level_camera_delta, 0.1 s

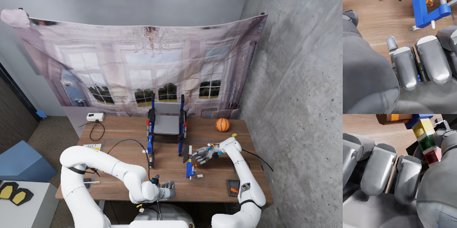R 153 1031 554, -84 1 -54, 12 -97 -19, 15, tips -51 -144 232, -49 -167 232, -25 -138 135, -4 -141 131, 14 -147 123. L -12 941 381, 9 31 95, 77 58 -27, 52, tips -66 132 222, -66 198 223, -30 148 124, -9 149 120, 11 155 112. Camera 1244, 3 74 67, 100 -3 0

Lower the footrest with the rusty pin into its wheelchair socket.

R433494482479503524485i500500500m500500500 L499500500500500500499t500500500i500500500
